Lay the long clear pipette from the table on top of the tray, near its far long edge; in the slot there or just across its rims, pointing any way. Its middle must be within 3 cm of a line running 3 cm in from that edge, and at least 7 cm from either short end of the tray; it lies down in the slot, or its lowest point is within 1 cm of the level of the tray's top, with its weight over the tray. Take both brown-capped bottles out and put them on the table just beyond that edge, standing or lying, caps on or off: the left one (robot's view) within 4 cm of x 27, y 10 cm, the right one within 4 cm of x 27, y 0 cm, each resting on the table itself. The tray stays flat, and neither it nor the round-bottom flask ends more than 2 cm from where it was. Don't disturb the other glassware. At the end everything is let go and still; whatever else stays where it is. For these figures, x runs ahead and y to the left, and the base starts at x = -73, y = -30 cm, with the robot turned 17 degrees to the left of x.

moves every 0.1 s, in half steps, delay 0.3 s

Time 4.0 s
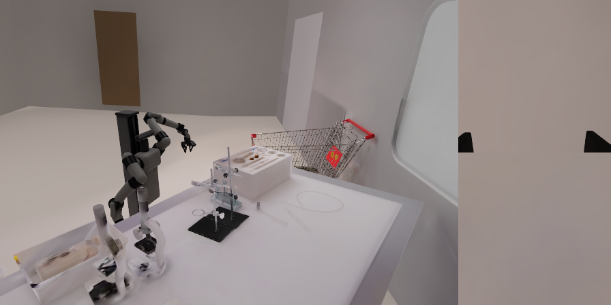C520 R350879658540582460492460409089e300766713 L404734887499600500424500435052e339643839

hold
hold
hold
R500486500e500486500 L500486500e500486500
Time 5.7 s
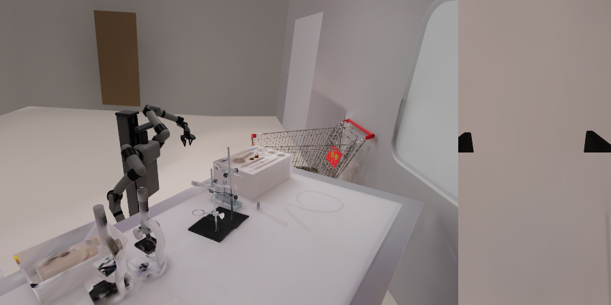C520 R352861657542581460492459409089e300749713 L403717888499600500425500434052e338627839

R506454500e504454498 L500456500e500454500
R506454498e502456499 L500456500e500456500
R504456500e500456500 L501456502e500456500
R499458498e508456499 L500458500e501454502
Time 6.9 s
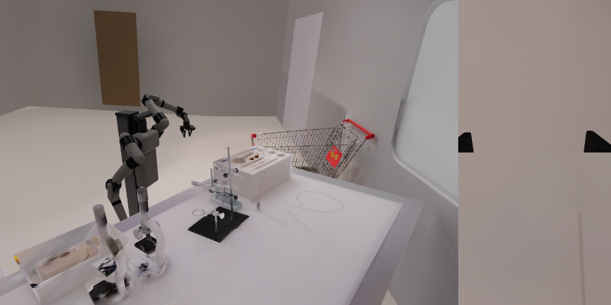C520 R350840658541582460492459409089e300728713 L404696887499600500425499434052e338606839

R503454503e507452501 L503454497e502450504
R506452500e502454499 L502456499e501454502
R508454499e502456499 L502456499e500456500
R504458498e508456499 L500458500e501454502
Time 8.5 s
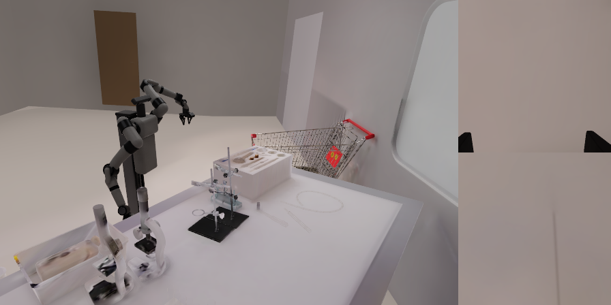C520 R349812658540582460491460409089e300700713 L404667887499600500425499434052e338578839

R494460500e511452500 L502456499e502450504
R503456503e505454502 L504456498e501452502
R509468501e504470498 L502472499e501470502
R506484500e502484499 L500486500e500484500
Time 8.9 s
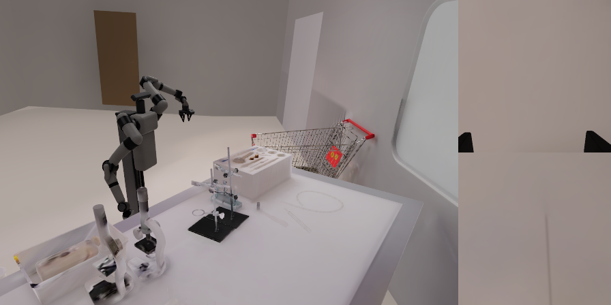C520 R349806658540583460492460409089e300694713 L404660887499600500425499434052e338571839

R504494498e502494499 L500496500e500494500
R502496499e502496499 Le500496500
R503498501e502498499 Le500496500
R503498501
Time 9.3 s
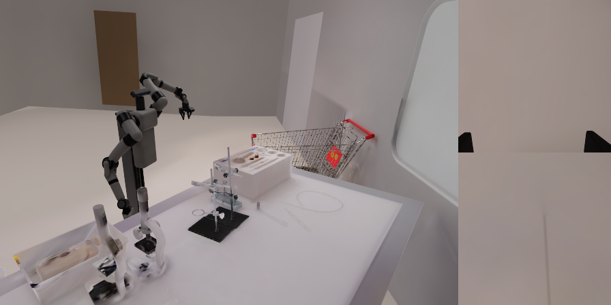C520 R349802658540582460491460409089e300690713 L404657887499600500425499434052e338567839

R503498501
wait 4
B505499496
B509498492
B514497490
L503496501 B517496488
L503496501 B519495488
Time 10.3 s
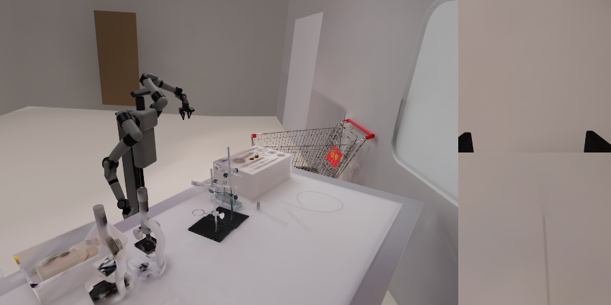C520 R350802657540582459491460409089e301690713 L405657887499600500424499435052e339567838

L502496499 B519495488
B519495488
B519495488
B518495488
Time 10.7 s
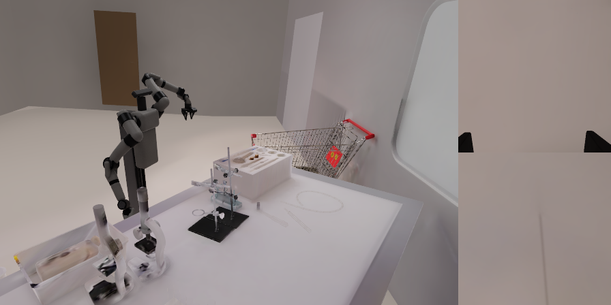C520 R350802654539582458489460409089e303690711 L412657882499600500423500437052e345567836

B518495488
B518495488
B519495488
B519495488
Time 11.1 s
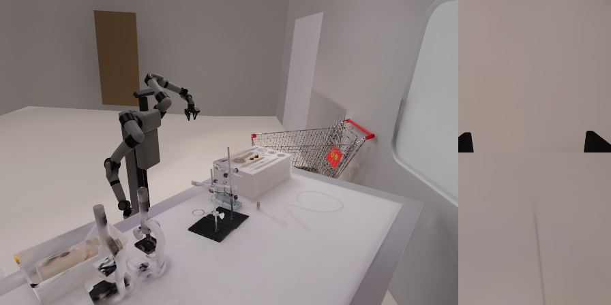C520 R351802651538582458487460410089e305690709 L418657878499600500421500438052e350567833

B519496488
B519496488
B518496488
B518495488
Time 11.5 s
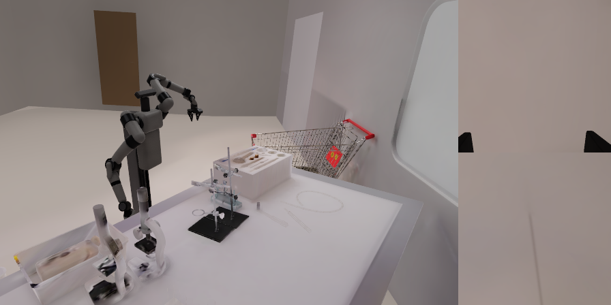C520 R352802648537582456484460410089e308690707 L426657872499600500419500441052e356567829

B518495488
B519495488
B519495488
B519495488
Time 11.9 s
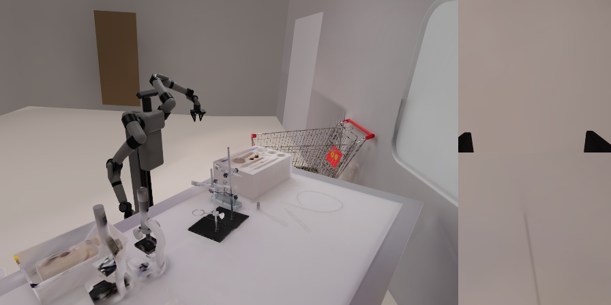C520 R353802644536582456481460410089e310690705 L432657867499600500418500443052e362567826

B519495488
B519496488
B519496488
R502496499 B519496488
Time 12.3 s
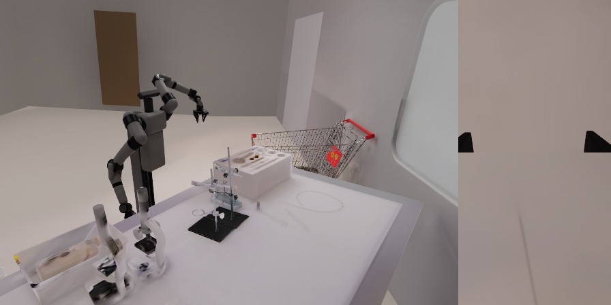C520 R354802641534582455479460411089e313690703 L439657861499600500417500445052e367567822

B518495488
B518495488
B518495488
B518496488
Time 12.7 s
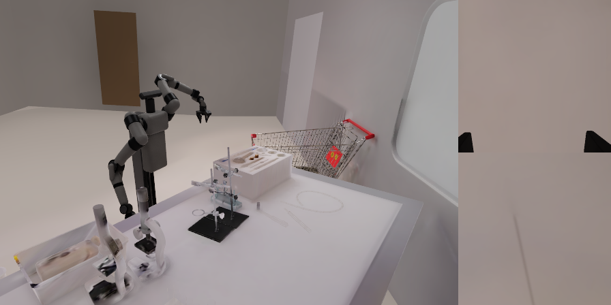C520 R355802638533582454477460412089e315690700 L446657856499600500415500447052e373567818

B519496488
B519496488
B519495488
B519495488
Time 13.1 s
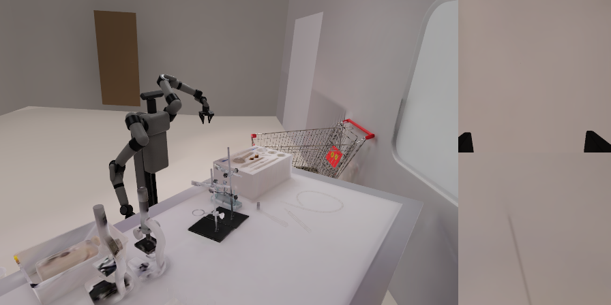C520 R355802634532582453474460412089e317690698 L452657850499600500414500449052e378567814

B519495488
B519495488
B519496488
B518496488
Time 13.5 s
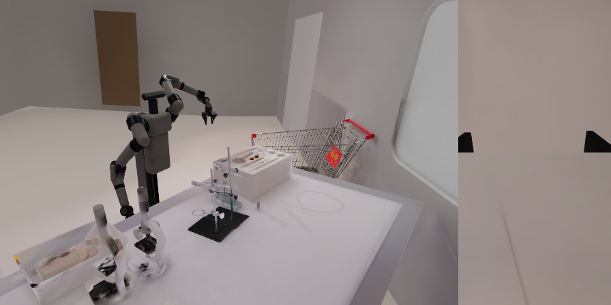C520 R356802631531582452472460413089e320690695 L458657844499600500412500452052e383567810

B518496488
B518495488
B519495488
B519495488
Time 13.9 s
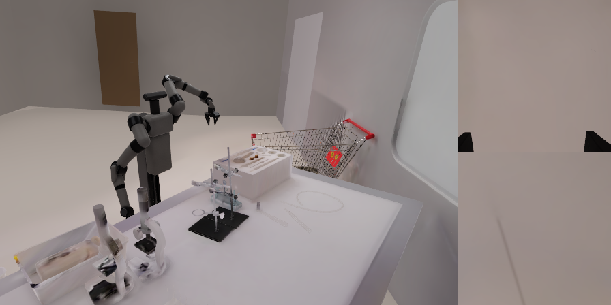C520 R357802627530582451470460414089e322690693 L464657838499600500411500454052e389567806

B519495488
B519496488
B519496488
B519496488
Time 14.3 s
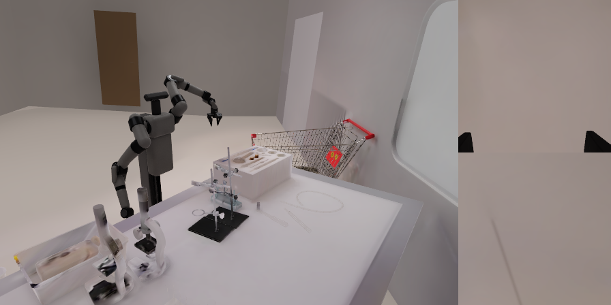C520 R357802624528582450468459414089e324690690 L470657831499600500410500456052e394567802

B519495488
B518495488
B518495488
B518496488
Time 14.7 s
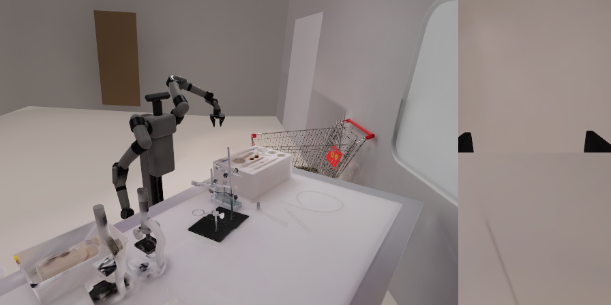C520 R357802620527582450465459415089e326690688 L476657825499600500409500459052e399567797

B519496488
B519496488
B519496488
B519495488
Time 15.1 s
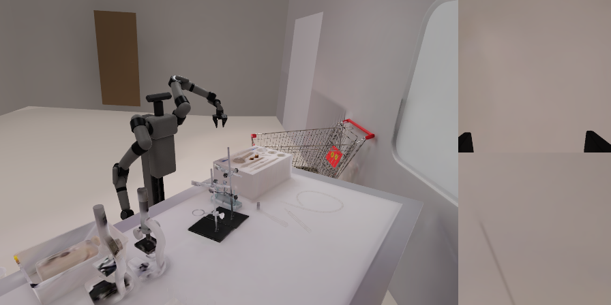C520 R357802617526582449463460416089e328690685 L481657818499600500408500461052e403567793

B519495488
B519495488
B519496488
B519496488
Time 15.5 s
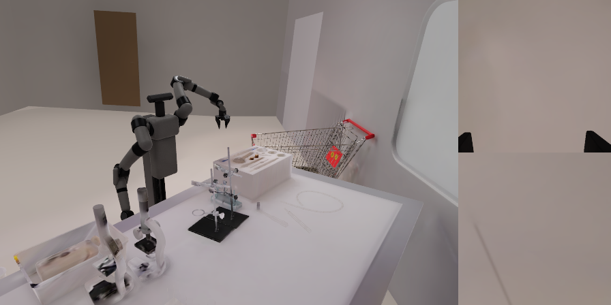C520 R357802614524582448461459417089e329690683 L486657812499600500407500463052e407567789

B518496488
B518496488
B518495488
B519495488
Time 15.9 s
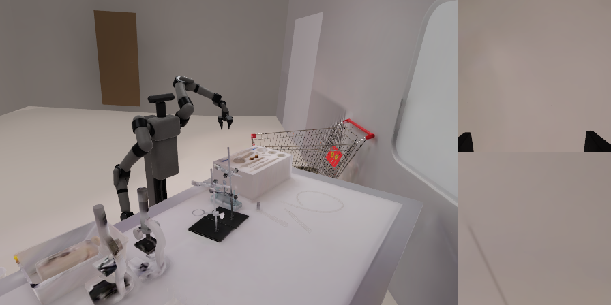C520 R357802610523582448459459418089e331690680 L491657804499600500406500466052e413567783

B519495488
B519496488
B519496488
B519496488
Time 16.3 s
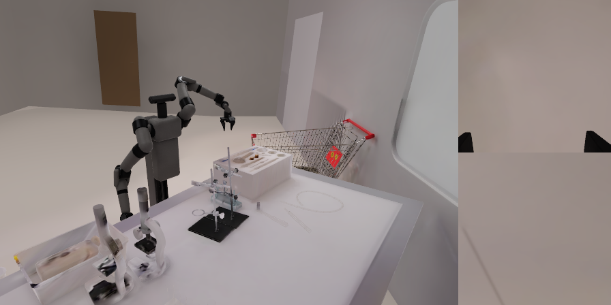C520 R357802607522582447457459419089e333690677 L496657797499600500405500469052e417567778

B519496488
B519495488
B519495488
B519495488
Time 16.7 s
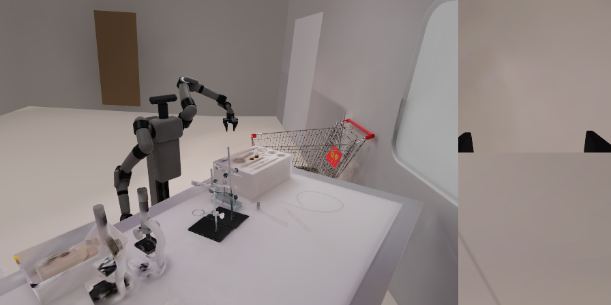C520 R357802603520582447455459421089e335690674 L501657790499600500404500471052e421567773

B519496488
B518496488
B518496488
B518496488
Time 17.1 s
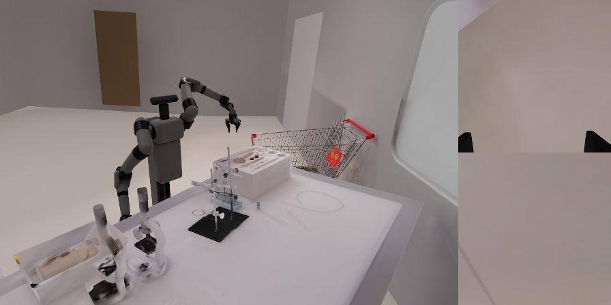C520 R357802599519582446452459422089e336690671 L506657783499600500404500474052e425567768

B519496488
B519496488
B519496488
B519496488
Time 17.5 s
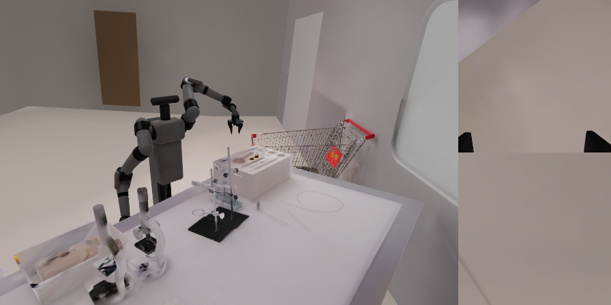C520 R356802596517582446450459423089e338690668 L510657775499600500403500476052e429567762

B519495488
B519495488
B519495488
B519496488
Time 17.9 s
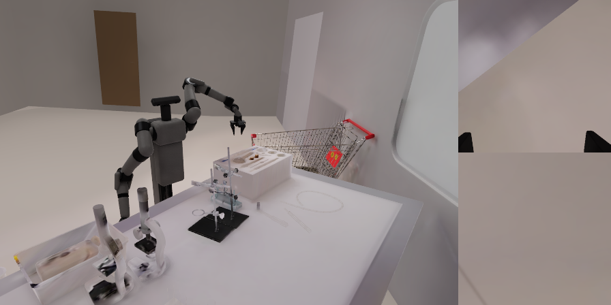C520 R356802593516582445448459425089e339690665 L514657768499600500402500479052e433567757

B519496488
B519496488
B518496488
B518496488
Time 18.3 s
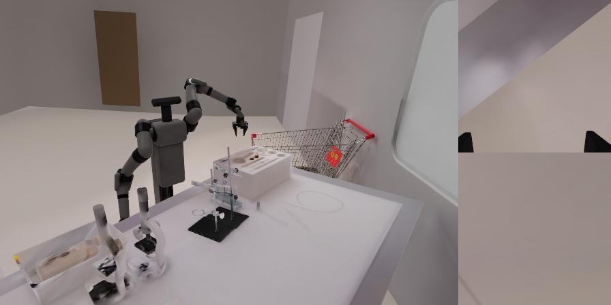C520 R355802589514582445446459426089e340690662 L518657760499600500402500481052e437567751

B518496488
B519496488
B519496488
B519496488
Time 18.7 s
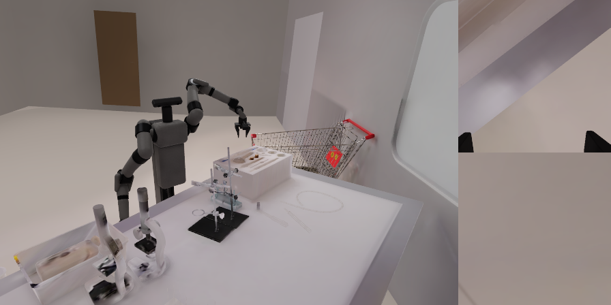C520 R355802586513582444445459427089e342690659 L522657752499600500401500484052e441567746

B519496488
B519496489
B519496488
B519495488
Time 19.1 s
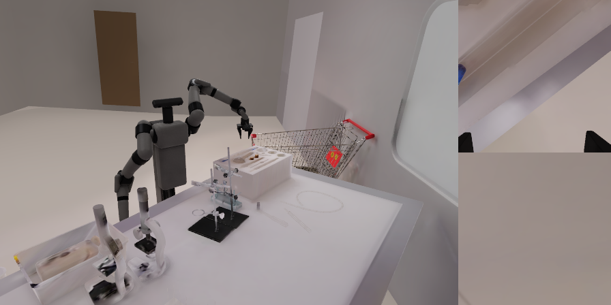C520 R354802582511582444443459429089e343690656 L526657744499600500401500487052e444567740

B519495488
B519495488
B519496488
B519496488
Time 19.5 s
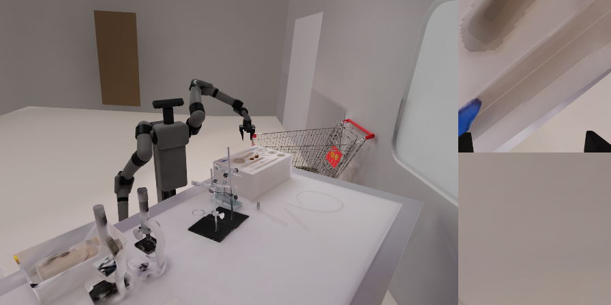C520 R353802579510582444441459430089e344690653 L529657736499600500401500489052e447567734

B518496488
B518496488
B518496488
B519496488
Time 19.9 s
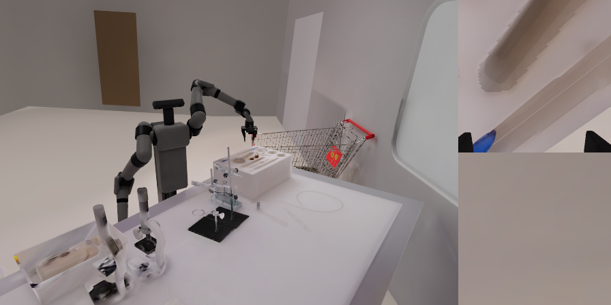C520 R352802576509582444439459432089e345690650 L532657728499600500400500492052e450567728

B519496488
B519496488
B519496488
B519496488
